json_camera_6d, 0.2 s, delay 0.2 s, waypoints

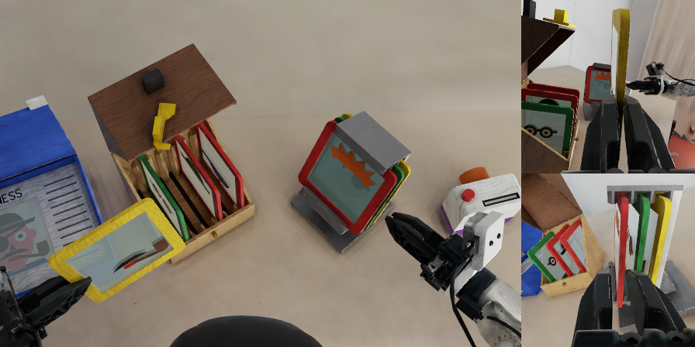R 170 60 802, -70 -61 36, 66 -36 66, 13. L -189 112 671, 83 -55 8, 50 68 -54, 5. Camera 859, 1 -45 -89
{"right": {"position": [0.170, 0.060, 0.802], "rotation": [0.277, -0.704, -0.654, 0.656, -0.358, 0.664], "gripper": 0.013}, "left": {"position": [-0.189, 0.112, 0.671], "rotation": [-0.244, -0.486, -0.839, 0.499, 0.679, -0.538], "gripper": 0.005}}

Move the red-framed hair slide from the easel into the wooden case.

{"right": {"position": [0.175, 0.058, 0.802], "rotation": [0.283, -0.699, -0.657, 0.665, -0.350, 0.659], "gripper": 0.012}, "left": {"position": [-0.193, 0.113, 0.673], "rotation": [-0.241, -0.495, -0.835, 0.509, 0.668, -0.543], "gripper": 0.000}}
